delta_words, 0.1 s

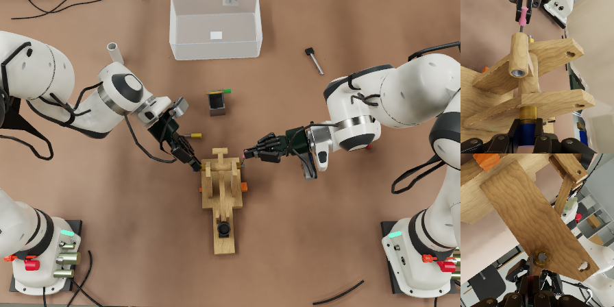R 42 979 455, -96 21 -16, 2 -56 -83, 9. L -105 993 424, 63 50 -59, 0 -76 -65, 20. Camera 1154, -1 91 42, 100 1 0

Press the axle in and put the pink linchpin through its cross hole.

R left 3 up 8 near 5 tipnear 1 close 9 L left 4 near 2 tipaway 1 tipleft 1 close 20
